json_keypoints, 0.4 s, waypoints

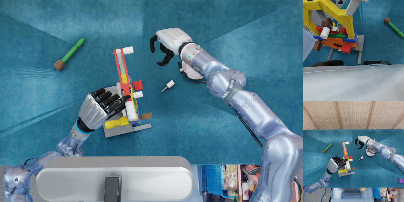R 526 -44 247, -37 61 -70, 91 40 -13, 36, tips -17 92 119, -34 118 143, -35 76 91, -47 74 74, -61 70 60. L 373 35 341, 27 -95 -12, 10 -9 99, 36, tips 9 93 121, 30 119 147, 31 83 91, 43 84 73, 56 79 58. Camera 235 -33 1152, 16 0 -99, 1 -100 0
{"right": {"points": [570.8, -117.8, 330.4, 500.5, -55.7, 250.4, 551.6, -32.9, 243.1], "thumb": [-17.1, 91.8, 118.6], "index": [-33.8, 117.8, 143.3], "middle": [-34.7, 76.3, 90.9], "ring": [-47.1, 74.2, 74.3], "little": [-60.6, 69.5, 60.1]}, "left": {"points": [340.5, 149.4, 354.7, 376.1, 32.2, 368.7, 370.6, 37.4, 313.0], "thumb": [9.2, 93.1, 121.3], "index": [30.2, 119.0, 147.2], "middle": [30.6, 83.4, 90.8], "ring": [42.9, 84.4, 72.6], "little": [56.4, 78.9, 58.2]}}

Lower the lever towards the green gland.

{"right": {"points": [551.8, -109.3, 246.4, 483.6, -93.1, 144.1, 534.6, -58.2, 134.7], "thumb": [-16.9, 92.1, 118.1], "index": [-33.7, 117.2, 143.1]}, "left": {"points": [331.3, 182.3, 359.2, 367.3, 64.8, 375.6, 361.1, 70.9, 313.5], "thumb": [9.1, 93.1, 121.2], "index": [30.2, 118.8, 147.1]}}
